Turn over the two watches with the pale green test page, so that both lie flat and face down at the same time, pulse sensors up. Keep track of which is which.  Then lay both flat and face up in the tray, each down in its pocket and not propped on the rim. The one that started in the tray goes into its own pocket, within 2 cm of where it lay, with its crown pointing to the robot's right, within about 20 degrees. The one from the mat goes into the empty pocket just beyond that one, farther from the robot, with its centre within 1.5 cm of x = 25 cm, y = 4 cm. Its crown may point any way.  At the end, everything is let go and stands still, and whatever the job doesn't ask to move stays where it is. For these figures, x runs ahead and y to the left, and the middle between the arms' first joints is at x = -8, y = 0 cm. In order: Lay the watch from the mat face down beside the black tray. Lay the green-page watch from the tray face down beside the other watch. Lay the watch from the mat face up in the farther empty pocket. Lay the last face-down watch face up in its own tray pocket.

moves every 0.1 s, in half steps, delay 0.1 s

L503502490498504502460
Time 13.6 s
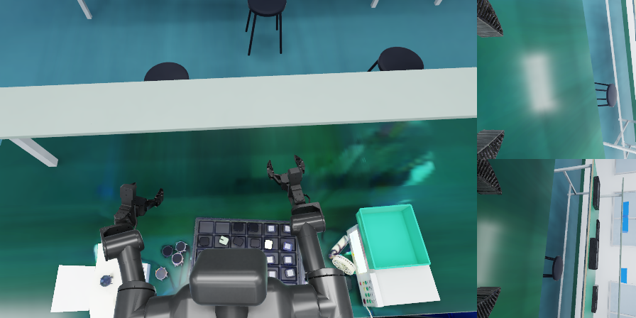C565 R546806396483528595598496519106e565767252 L407805362518557580597501478105e423767232

L503504480498508504460
L509512438491522516460
L515520403487536523474e418458416
L518526379485546527490e407440401
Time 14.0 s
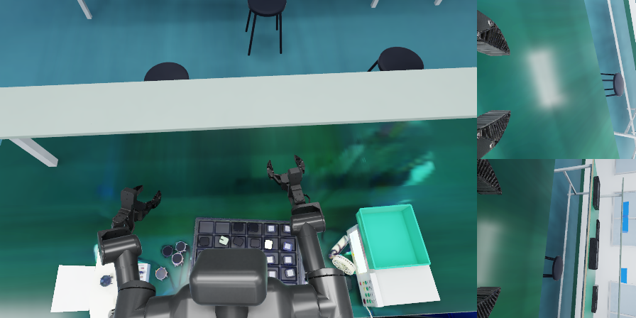C565 R546806396483528595598496519106e565767252 L408806354523561576594506466065e418764225

L519532363480550531500
L521532359480550531500
L519528361482550531500
L517528361480550531500
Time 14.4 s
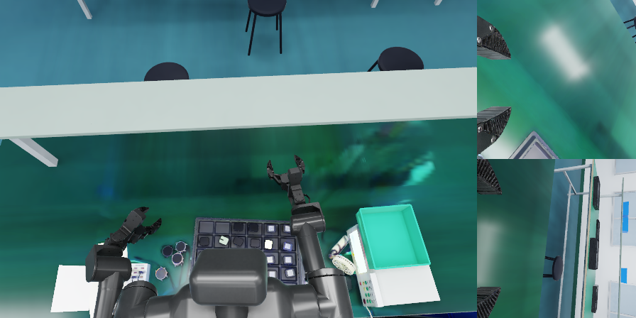C565 R546806396483528595598496519106e565767252 L412811327532575557573519434060e401750207

L519526361480550531500
L519526363482550531500
L519526359480550531500
L519526359480550531500
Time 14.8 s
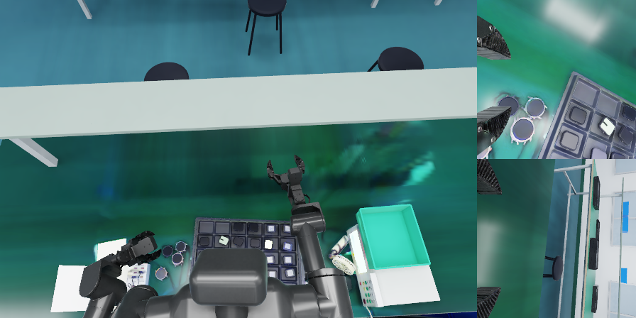C565 R546806396483528595598496519106e565767252 L416816299530589535538523410059e391733196

L521524361481550529500
L523530361481548527500
L525534361481546527500
L527552369483540521500
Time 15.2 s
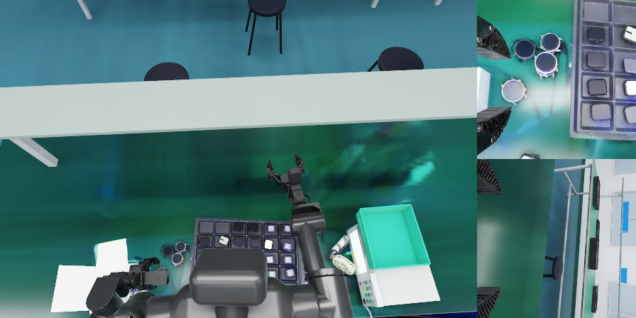C565 R546806396483528595598496519106e565767252 L418822272516598515499516401059e385718192

L526566375483534517500
L520576383485528517500
L521578393487526513500
L518560425492518508500
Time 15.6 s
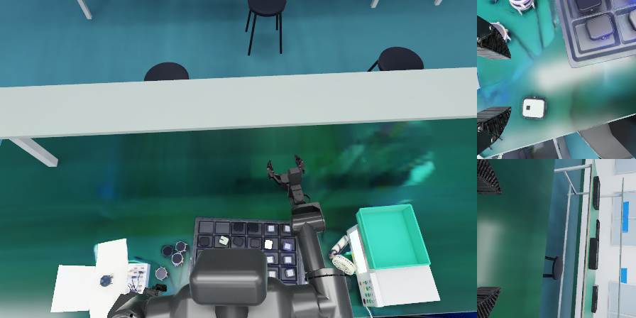C565 R546806396483528595598496519106e565767252 L422835248503600503473504404059e383715193

L512538453496510506500
L505518482
L502506494
hold
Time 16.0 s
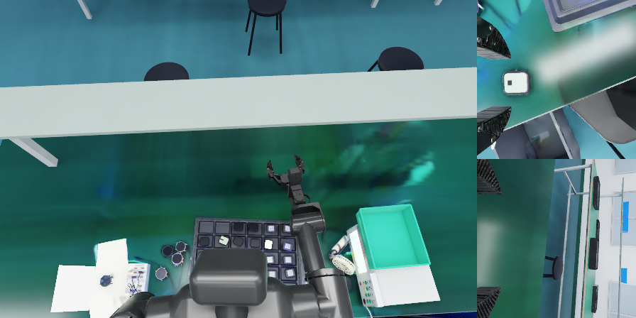C565 R546806396483528595598496519106e565767252 L424842239500600500466500406059e385719192

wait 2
L500506500500500500493
L502512500500498500493
L504512498500498500494
L504512498
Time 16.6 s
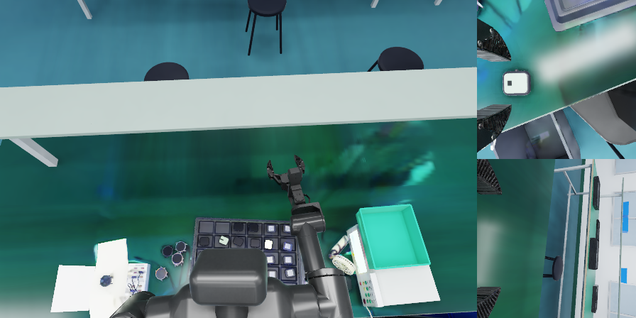C565 R546806396483528595598496519106e565767252 L424844240500600500467500406054e386720192

L502514500
L502514500
L502514500
L504514498500498498500
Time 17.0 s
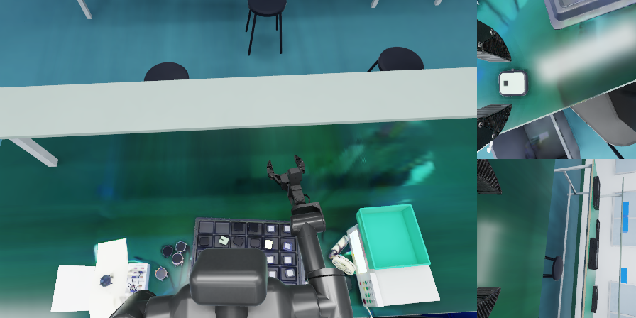C565 R546806396483528595598496519106e565767252 L424846239500600500467500406052e387722192

L504512498
L502512498
L502514498
L504512498
